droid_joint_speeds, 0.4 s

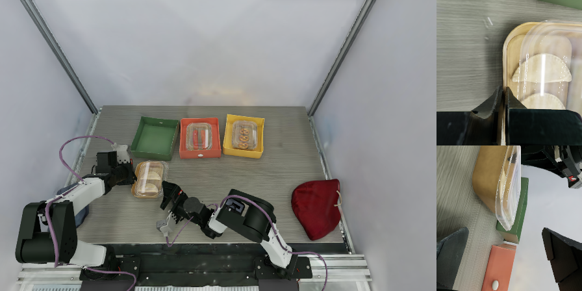R joints 62 122 44 64 1 -91, 269 126 61, 47 85 -25, 11 22 97, 93. L joints 1 86 41 -6 9 -5, 343 283 41, 61 -16 -78, -1 -98 19, 3. Camera -92 -46 940, 55 -3 -83, -1 -100 3

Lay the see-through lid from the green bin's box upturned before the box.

[0.00, 0.11, 0.17, -0.06, -0.01, -0.01, 0.01, 0.00, 0.00, 0.00, 0.01, 0.00, 0.00, 1.00]
